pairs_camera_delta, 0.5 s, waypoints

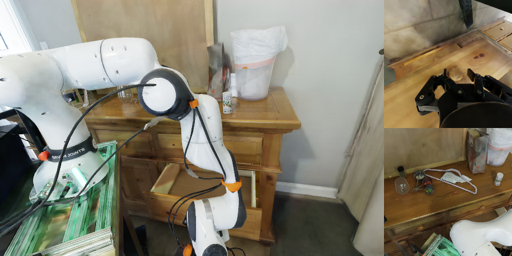R 18 416 818, -13 22 97, -87 -50 0, 66. Camera 349, -10 -88 -46

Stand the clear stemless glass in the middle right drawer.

position x=+5 y=-11 z=-44 rotation rx=+0.2 ry=+0.1 rz=+0.2 grip=-1
